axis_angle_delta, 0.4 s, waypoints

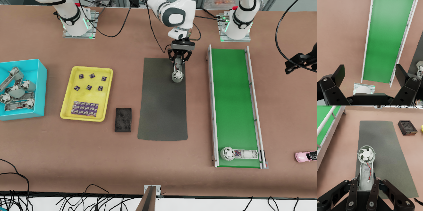R 292 133 60, 52 -6 -85, -4 -100 5, 43. L 551 508 466, -4 5 -100, 12 -99 -6, 89. Camera 885 23 1039, -32 0 -95, -2 100 1

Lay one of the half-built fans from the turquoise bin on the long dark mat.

right position: 0.8 1.3 -2.6; rotation: 0.59 -0.81 -0.01 2.8; gripper: 0.3
left position: 0.0 0.0 0.0
